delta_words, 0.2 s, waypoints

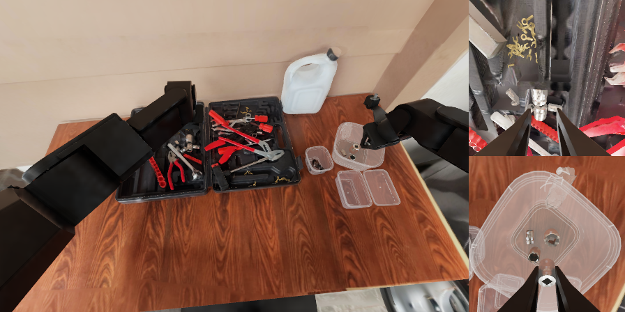R 371 533 332, -6 98 18, 97 1 26, 17. L -166 548 402, -9 100 0, 99 9 10, 28. Base. Camera 617, -3 87 49, 100 4 0

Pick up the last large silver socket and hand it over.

R right 2 down 13 near 1 tipaway 0 close 14 L right 6 down 6 near 2 tipnear 1 tipright 1 open 1 B500500500
